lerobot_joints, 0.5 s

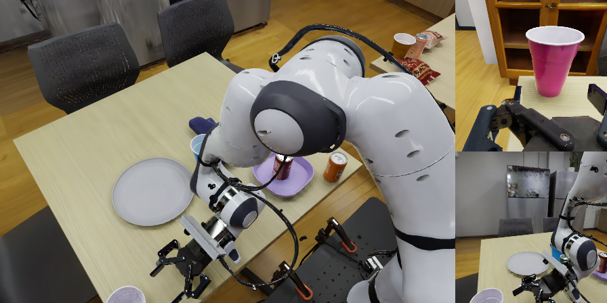R joints 12 44 4 -132 103 110 2, 376 345 73, -2 96 -27, 100 2 1, 87. Camera 79 390 907, 48 -42 -77, -66 -75 0
{"j1.pos": 12.0, "j2.pos": 44.3, "j3.pos": 4.1, "j4.pos": -131.6, "j5.pos": 102.6, "j6.pos": 110.3, "j7.pos": 1.8, "grip.pos": 99}

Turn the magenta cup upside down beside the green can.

{"j1.pos": 10.6, "j2.pos": 46.5, "j3.pos": 5.2, "j4.pos": -130.1, "j5.pos": 103.2, "j6.pos": 109.4, "j7.pos": 1.6, "grip.pos": 100}
